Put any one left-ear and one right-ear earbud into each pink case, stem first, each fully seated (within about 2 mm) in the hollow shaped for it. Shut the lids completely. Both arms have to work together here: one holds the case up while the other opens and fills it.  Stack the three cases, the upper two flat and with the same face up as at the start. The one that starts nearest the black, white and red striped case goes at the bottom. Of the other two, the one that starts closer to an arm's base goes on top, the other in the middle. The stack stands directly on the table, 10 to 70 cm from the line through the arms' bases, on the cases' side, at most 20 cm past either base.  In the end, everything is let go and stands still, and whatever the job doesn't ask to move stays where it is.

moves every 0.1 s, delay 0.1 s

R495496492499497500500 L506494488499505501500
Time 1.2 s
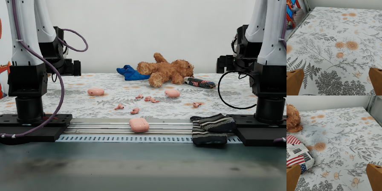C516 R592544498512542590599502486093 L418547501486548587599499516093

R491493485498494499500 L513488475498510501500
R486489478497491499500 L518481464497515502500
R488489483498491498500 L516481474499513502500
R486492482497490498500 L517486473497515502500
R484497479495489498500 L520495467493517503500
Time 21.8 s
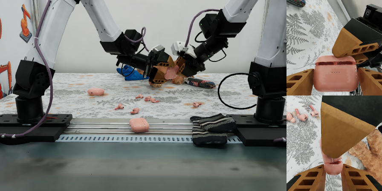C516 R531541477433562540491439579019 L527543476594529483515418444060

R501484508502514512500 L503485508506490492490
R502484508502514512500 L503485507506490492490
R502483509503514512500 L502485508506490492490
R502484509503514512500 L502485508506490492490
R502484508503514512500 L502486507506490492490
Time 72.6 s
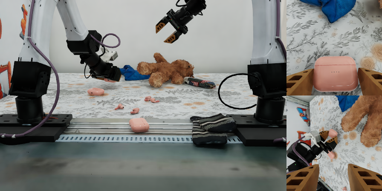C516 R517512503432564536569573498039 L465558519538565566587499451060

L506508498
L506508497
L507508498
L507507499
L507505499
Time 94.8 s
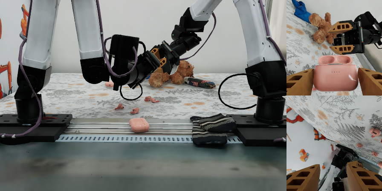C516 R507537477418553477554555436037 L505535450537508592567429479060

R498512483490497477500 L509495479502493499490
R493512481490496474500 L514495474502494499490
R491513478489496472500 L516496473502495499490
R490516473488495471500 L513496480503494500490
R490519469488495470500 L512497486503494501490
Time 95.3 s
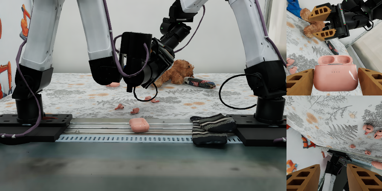C516 R501537473434570471569541440037 L514531440536504593564426478060

R488523463490494470500 L511498494503494501490
R486524459492492471500 L511496499503495500490
R493521467493495477500 L506497501502496500490
R494522469496495479500 L506498502502496500490
R494524468498494480500 L506498503502497500490
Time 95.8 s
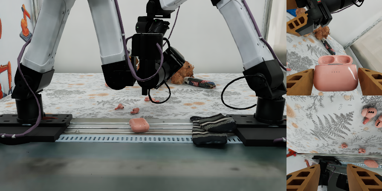C516 R492541461457583465584522451037 L520530438533501594564426478060

R494523472498494481500 L507499504502497500490
R489525467500492482500 L504500503
R491525468501493483500 L502500501
R494524471501493484500 L500500500
R497521479501496487500
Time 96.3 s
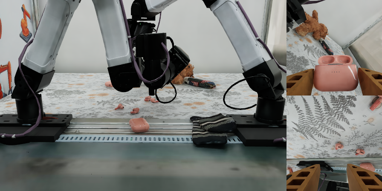C516 R486547449472589465592514464037 L522530438533499594563426478060

R499521485501497488500 L498502501
R500520489501498488500 L498502502
R499521490501498488500 L498502502
R498521490501498489500 L498502501
R500518490501499490500 L498501501
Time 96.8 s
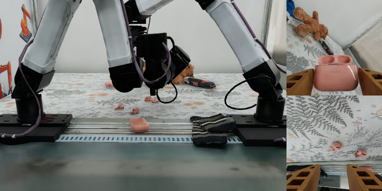C516 R484551446479592466595510469037 L522530438531499595564427478060

R501516492501499491500
R500515493501499491500
R500516493501499491500
R500516493500500491500
R501514494500501492500
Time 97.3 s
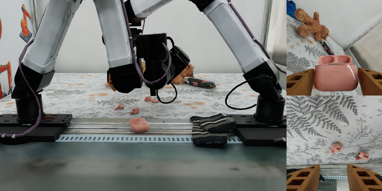C516 R482553443484593468596507473037 L522530438531499595565427479060

R502512497499501493500
R503510498499502493500
R503510498499502493500
R503510498499502493500
R503510498499501493500
R505509496498501494500
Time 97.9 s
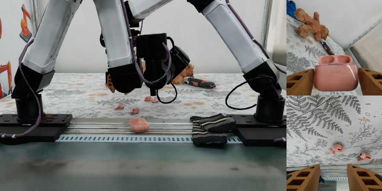C516 R481554443485594469596506472037 L522530438531499595565427479060

R507506495498501495500
R507501495498501496500
R505500496499500497500
R504500497
R502500499
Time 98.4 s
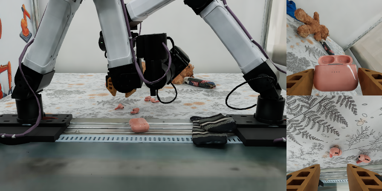C516 R483556442489594468596501471037 L522530438531499595565427479060

hold
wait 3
R499507500500502500500
R499513499500504501500
R499518498500505501500
R499520498500505501500
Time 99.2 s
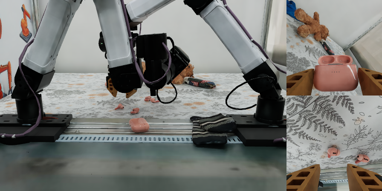C516 R484559441490594467595499469037 L522530438531499595565427479060

R496515500501505502500
R494511502502504503500
R494511501501503503500
R495512501501502503500
R496513500501502502500
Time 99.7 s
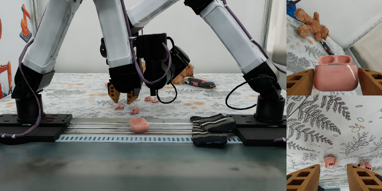C516 R484561441489594468594500466037 L522530438531499595565427479060

R497514500
R497512500
R497510500
R498508499
R498508499
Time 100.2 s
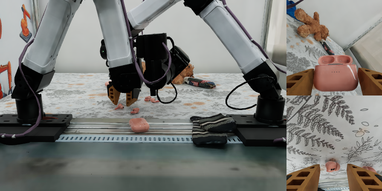C516 R483563442488594468594500465037 L522530438531499595565427479060

R498508499
R498508499
R499506499
R499504499
hold
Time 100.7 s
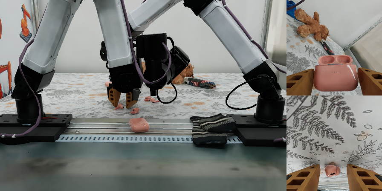C516 R483565441488594469593500464037 L522530438531499595565427479060

hold
hold
R499500500500500501479
R499500500500500501479
R498500501500500501489
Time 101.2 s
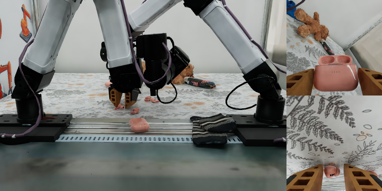C516 R484565441488594468593500464022 L522530438531499595565427479060

R498500501501500501494
R498500501500500501494
R499500501500500501494
R503486506504501500504
R506473512507502498500
R509460517510503498500
R508460517509503498500
R512450522511503498500 L501500504501501502490
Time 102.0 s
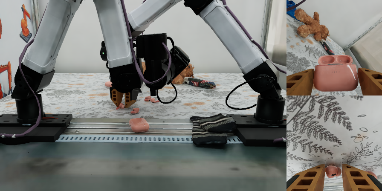C516 R484563443489596473593500463022 L522530438531499595565427479060

R516443527512504497500 L503499508502500504490
R520441529513504496500 L504499510502500505490
R525439533514505496500 L507499512503501508490
R530441536515505495500 L510497512504503510490
R534443537515505494500 L513497512505503512490
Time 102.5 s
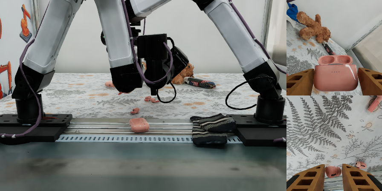C516 R487552451491599486592503461022 L521530442528499596568430479060

R528452527512504495500 L512498508504504510490
R530453526512503495500 L514498509505504511490
R532452528513503494500 L514498510506504512490
R534449533514503494500 L515498512506503513490
R537445536516503495500 L515496514507503513490
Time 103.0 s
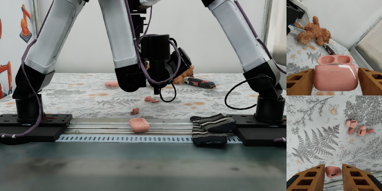C516 R495542463497600500590502456022 L524531448529499596578443476060

R541445535516502494500 L515493515507504512490
R543445533516502494500 L516492515507504512490
R544446533516501494500 L516491515507504512490
R545447532516501493500 L516491515508504512490
R545448530515501493500 L516492514508504512490
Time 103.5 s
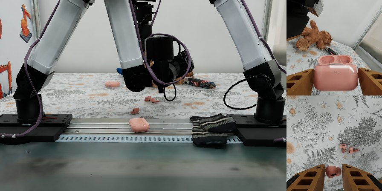C516 R504533473503599514588504453022 L527531454529498596585456473060

R545447529515501494500 L515492515508504511490
R548447527514501494500 L515489515508504510490
R549446527514500493500 L515487516508505509490
R540452519512500495500 L513487510507504506490
R540452518511499494500 L513487510507504506490
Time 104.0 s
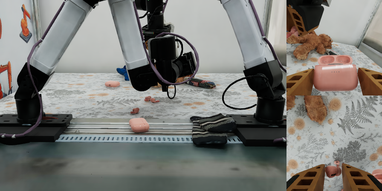C516 R516524484509596526587505451022 L530530461531496595591471470060

R542452516511499494500 L514487511507505506490
R546450518511500494500 L514486514508505506490
R551447519512500494500 L514484517508504507490
R552445519512500494500 L514484517509504507490
R551445518512500494500 L515483516509505507490
